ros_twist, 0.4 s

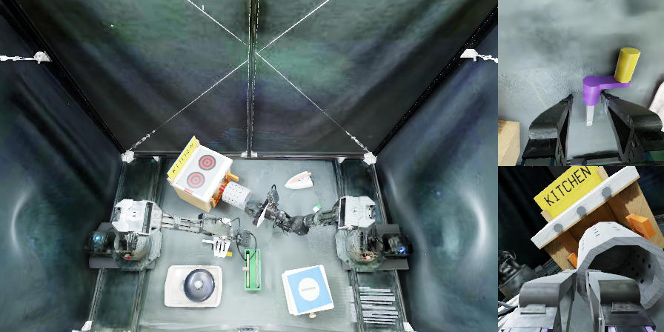R 149 30 121, 43 90 -8, 72 -39 -58, 8. L 17 128 19, 1 15 -99, -100 10 1, 37. Camera -219 12 1231, 44 -1 -90, 1 -100 1

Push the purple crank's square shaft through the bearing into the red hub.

right_twist: {linear: {x: 0.000, y: 0.000, z: 0.000}, angular: {x: 0.00, y: 0.00, z: 0.00}}
right_gripper: {position: 0.000}
left_twist: {linear: {x: 0.001, y: 0.000, z: 0.000}, angular: {x: 0.00, y: 0.00, z: 0.01}}
left_gripper: {position: 0.037}
